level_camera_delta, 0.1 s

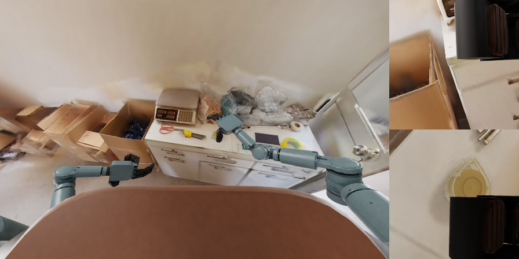R 146 609 483, -5 100 -1, 6 -1 -100, 144, tips -79 -43 124, -125 -204 92, -100 -217 87, -14 -82 62, 5 -92 53. L -361 697 313, -32 43 84, 94 10 31, 146, tips -81 47 121, -118 210 87, -92 223 82, -12 82 61, 8 92 53. Base. Camera 741, 0 77 64, 100 0 0

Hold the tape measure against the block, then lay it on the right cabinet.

R500500500500500500501t500500500i500500500m500499499r500500500l500500500 L500500500500500500499t500500500 B506493509
